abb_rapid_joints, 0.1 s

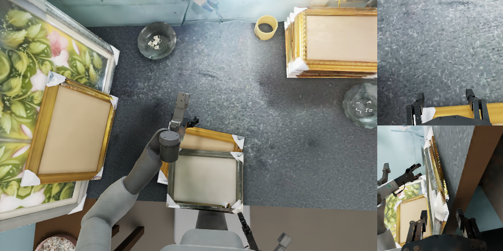R joints -57 19 -29 -80 92 -16 60, 65 -110 29, 91 39 -16, -15 -6 -99, 49. L joints -17 24 41 -102 -77 52 58, 446 107 63, 52 -9 -85, -19 -98 -1, 71. Camera 298 4 880, 13 11 -99, 2 -99 -11
T_ROB_R: MoveAbsJ [-57.2,19.1,-28.7,-79.5,92.0,-15.6,60.5], vmax, fine, tool0;
T_ROB_R: g_MoveTo 49.4;
T_ROB_L: MoveAbsJ [-17.2,24.5,41.1,-101.9,-77.2,52.4,58.4], vmax, fine, tool0;
T_ROB_L: g_MoveTo 71.3;

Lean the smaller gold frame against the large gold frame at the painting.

T_ROB_R: MoveAbsJ [-55.6,18.9,-28.9,-80.8,91.8,-15.0,58.4], vmax, fine, tool0;
T_ROB_R: g_MoveTo 8.6;
T_ROB_L: g_MoveTo 72.3;
